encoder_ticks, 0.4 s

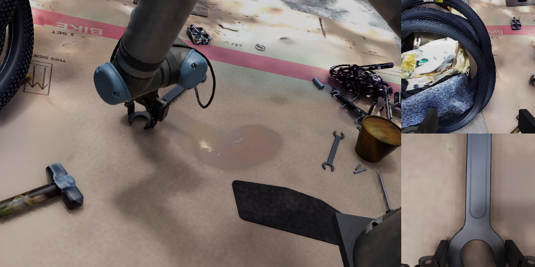R joints -42 -160 -91 -17 83 73, 563 -23 22, 15 -6 -99, -43 -90 -1, 66. L joints -46 -53 -110 -86 72 41, 368 441 749, 48 -1 -88, -1 -100 0, 87. Camera -237 -61 708, 75 -11 -66, 3 -98 20
1565,233,1018,1860,2989,2874,66,1527,1447,792,1065,2866,2520,87

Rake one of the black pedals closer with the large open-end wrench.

1542,217,1064,1836,2994,2812,26,1527,1447,792,1065,2866,2520,87
